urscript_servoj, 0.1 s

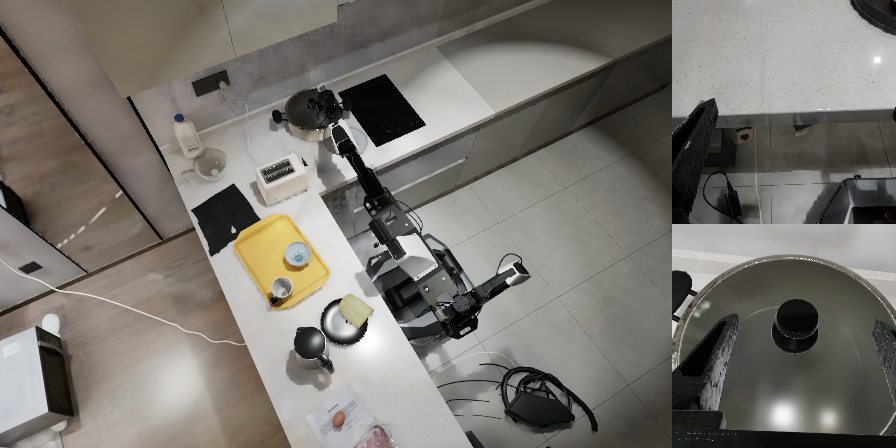R joints -98 110 -70 -18 22 17, 49 -839 223, 9 -91 -41, -99 -10 1, 79. L joints 2 0 -2 1 -1 1, 142 332 106, 91 0 -40, -1 -100 -2, 101. Camera 670 590 1865, -21 -42 -88, -89 45 0
servoj([-1.7065, 1.9271, -1.2263, -0.3213, 0.3818, 0.2900]) # right
rq_move(55) # right
servoj([0.0416, -0.0043, -0.0278, 0.0171, -0.0257, 0.0213]) # left
rq_move(0) # left

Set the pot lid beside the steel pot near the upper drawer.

servoj([-1.6586, 2.0379, -1.2142, -0.4501, 0.3400, 0.3161]) # right
rq_move(92) # right
